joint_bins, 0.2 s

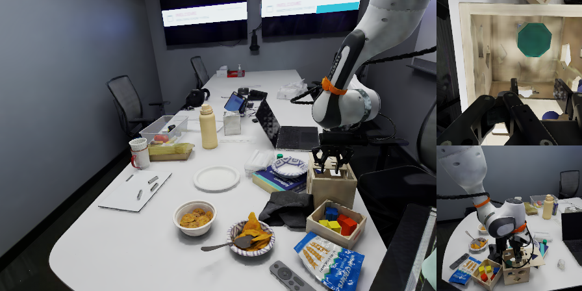R joints -34 19 -1 -144 -1 165 22, 380 -269 130, 1 -1 -100, 84 54 0, 45. Camera 86 544 626, 67 -62 -42, -71 -70 -8

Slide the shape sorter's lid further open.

127 130 128 132 128 126 127 132
